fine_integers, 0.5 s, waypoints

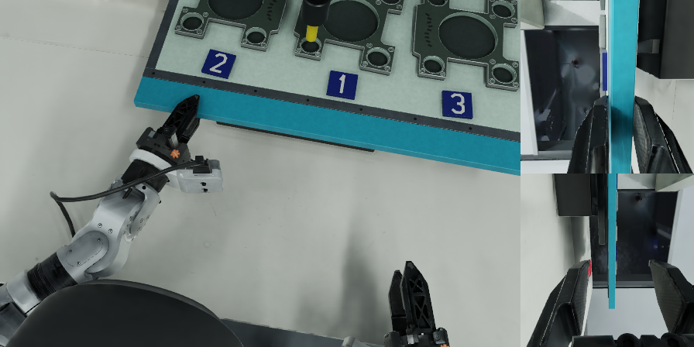R 219 -193 115, 97 26 0, 0 0 100, 46. L 387 105 113, 97 -26 -2, -2 0 -100, 14. Camera 70 -55 682, 39 9 -92, 21 -98 0
21879,-19258,11459,10758,14051,14002,4569,38712,10539,11284,-10952,14136,-13880,1405

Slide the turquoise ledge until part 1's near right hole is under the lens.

26177,-19211,11469,10771,14038,13967,4650,37805,10252,11383,-10821,14286,-14035,4578
